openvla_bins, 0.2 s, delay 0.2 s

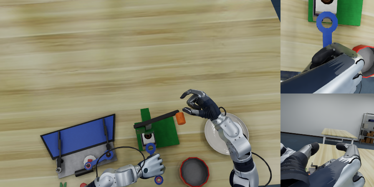R 130 30 683, -98 4 -20, -11 -94 32, 28, tips 12 74 136, 13 115 135, -1 78 86, -15 79 84, -29 84 78. L 56 274 867, 13 20 97, 96 -28 -7, 16, tips -4 85 130, -7 114 131, 4 82 83, 18 84 81, 32 88 73. Camera 1030, -2 -43 -90

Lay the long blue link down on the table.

135 122 146 128 134 140 89 128 128 128 128 128 128 128 128 128 128 128 128 128 128 128 131 123 121 117 139 114 0 128 128 128 128 128 128 128 128 128 128 128 128 128 128 128
